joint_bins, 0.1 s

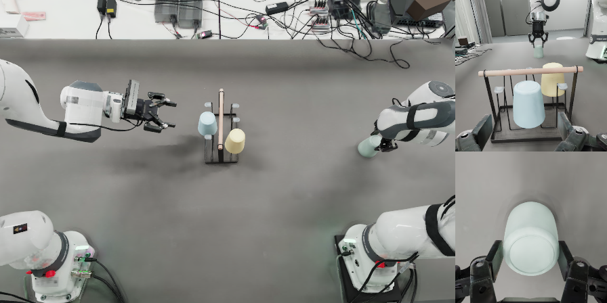R joints -4 -1 -13 -158 -3 157 77, 380 -627 76, 0 0 -100, -100 0 0, 59. L joints 16 18 -35 -135 -92 124 151, 444 148 186, 0 -95 -31, -100 0 0, 79. Camera -69 -8 1029, 40 -3 -92, -3 -100 2

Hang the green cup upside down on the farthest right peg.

128 122 128 128 126 122 131 57 128 128 128 128 128 128 128 236
